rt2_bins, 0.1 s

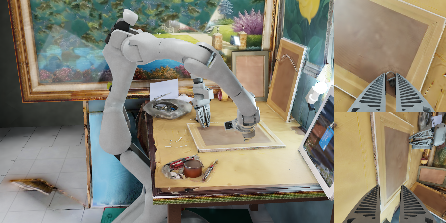R 393 -125 112, 27 77 -58, 1 60 80, 55. L 263 184 39, 13 -26 -96, -89 -45 0, 25. Base. Camera -173 -1702 823, 11 93 -34, 99 -12 0

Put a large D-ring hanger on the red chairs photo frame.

0 128 128 128 128 128 128 138 128 128 128 128 128 128 208 128 128 128
